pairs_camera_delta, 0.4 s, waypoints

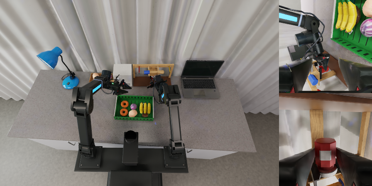R 115 -127 1241, -36 -71 60, -93 31 -19, 39. L -79 -20 1048, 86 21 47, -51 47 72, 53. Camera 1094, 0 -50 -86

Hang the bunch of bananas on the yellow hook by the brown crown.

R: position x=+0 y=+0 z=+0 rotation rx=+0.1 ry=+0.0 rz=+0.0 grip=+11 | L: grip=+1
